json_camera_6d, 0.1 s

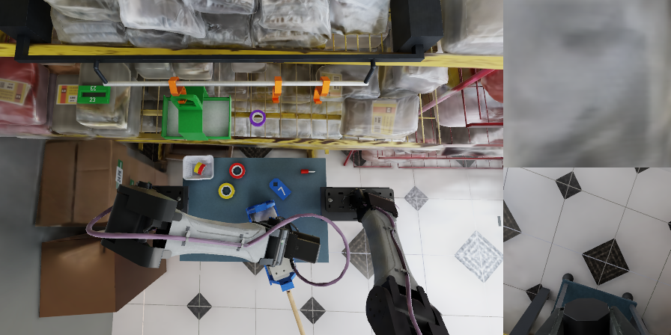R 178 566 604, 11 37 92, -95 32 -2, 22. L 58 206 716, 7 29 95, -94 33 -3, 64. Camera 775, -2 -13 -99
{"right": {"position": [0.178, 0.566, 0.604], "rotation": [0.301, 0.871, -0.388, -0.948, 0.319, -0.019], "gripper": 0.022}, "left": {"position": [0.058, 0.206, 0.716], "rotation": [0.328, 0.896, -0.298, -0.942, 0.334, -0.032], "gripper": 0.064}}

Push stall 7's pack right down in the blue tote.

{"right": {"position": [0.178, 0.566, 0.605], "rotation": [0.302, 0.871, -0.388, -0.947, 0.319, -0.021], "gripper": 0.020}, "left": {"position": [0.058, 0.206, 0.716], "rotation": [0.328, 0.896, -0.298, -0.942, 0.334, -0.033], "gripper": 0.084}}
